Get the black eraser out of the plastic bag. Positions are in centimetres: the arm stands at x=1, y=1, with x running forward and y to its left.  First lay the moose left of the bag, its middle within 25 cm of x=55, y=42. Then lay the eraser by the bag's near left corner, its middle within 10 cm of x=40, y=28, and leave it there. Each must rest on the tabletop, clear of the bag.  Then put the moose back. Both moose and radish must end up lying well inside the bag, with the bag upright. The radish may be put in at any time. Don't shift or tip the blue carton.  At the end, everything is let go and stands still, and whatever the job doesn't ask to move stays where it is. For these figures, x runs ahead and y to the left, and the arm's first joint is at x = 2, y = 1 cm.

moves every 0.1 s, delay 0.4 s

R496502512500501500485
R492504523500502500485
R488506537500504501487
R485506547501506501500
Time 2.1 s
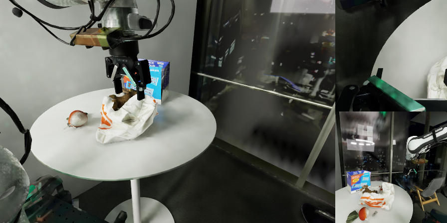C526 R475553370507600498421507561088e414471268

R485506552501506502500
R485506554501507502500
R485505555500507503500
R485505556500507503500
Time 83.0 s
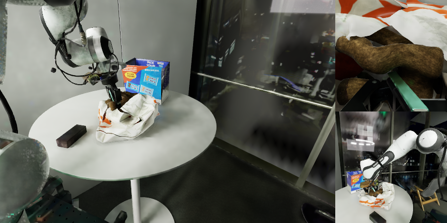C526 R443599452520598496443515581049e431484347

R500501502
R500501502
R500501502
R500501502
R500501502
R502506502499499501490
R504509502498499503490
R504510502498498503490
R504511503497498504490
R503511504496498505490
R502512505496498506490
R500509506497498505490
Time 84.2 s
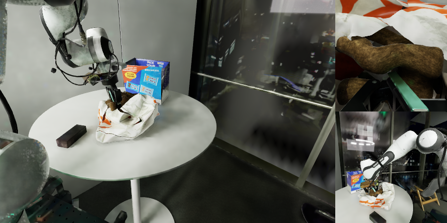C526 R443599451520598495443516581049e432484347

R499510506497499506490
R497510505496499507490
R497509505496499507490
R496507506497499506490
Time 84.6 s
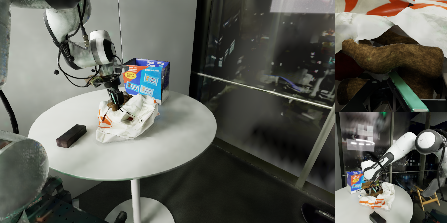C526 R445602450520598493442517580049e432485348

R496505506498499505490
R495503506499499505490
R494503505499499505490
R494503505499499504490
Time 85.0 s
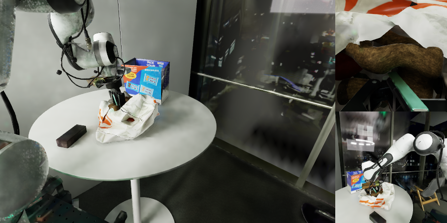C526 R446604450517598490442518579049e433487350

R496502504499500503490
R498502503
R499501502
hold
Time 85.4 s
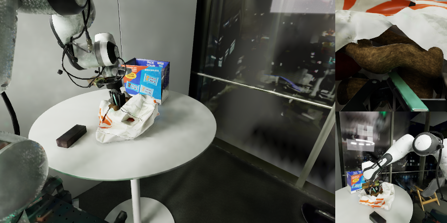C526 R446604451516598490441518579049e434487350

hold
hold
hold
R500500500500500500520
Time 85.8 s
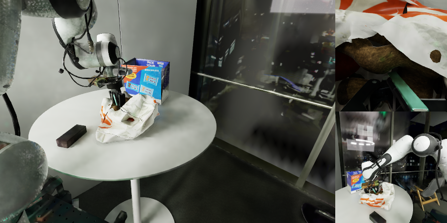C526 R445605452513598489440517578049e434488351

R500500500500500500520
R500500500500500500520
R500500500500500500513
hold
